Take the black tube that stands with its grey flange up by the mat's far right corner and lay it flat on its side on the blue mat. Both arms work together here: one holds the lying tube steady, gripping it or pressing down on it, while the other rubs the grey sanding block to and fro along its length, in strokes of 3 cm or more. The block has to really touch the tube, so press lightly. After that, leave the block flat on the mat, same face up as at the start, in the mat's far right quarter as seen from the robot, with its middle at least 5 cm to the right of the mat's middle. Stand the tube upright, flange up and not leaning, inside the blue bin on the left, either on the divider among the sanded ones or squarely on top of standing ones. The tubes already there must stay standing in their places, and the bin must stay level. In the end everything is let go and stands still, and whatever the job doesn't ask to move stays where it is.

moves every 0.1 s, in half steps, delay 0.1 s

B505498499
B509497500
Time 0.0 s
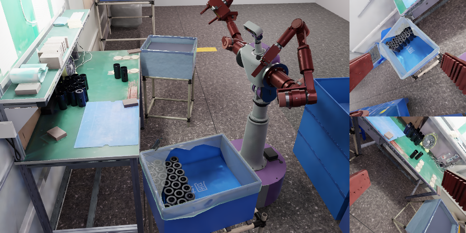C534 R556671806422556474442449564092e598691889 L602677595440577480527544586092e649677542 E500536

B514495500
B517493499
B518492499
B519492500
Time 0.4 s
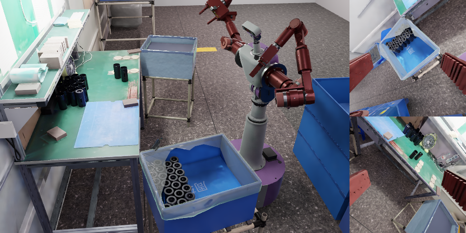C534 R553671806421556474442449564092e596691889 L599677595440578480527543586092e646677542 E500536

B519492500
B519492500
B519492499
B518492499
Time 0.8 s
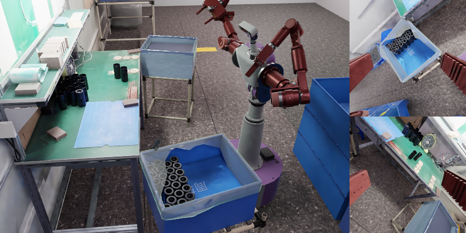C534 R548671806421556474442449564092e591691889 L594677595440577480527543586092e641677542 E500536

B518492500
B518493500
B518493500
B519493500
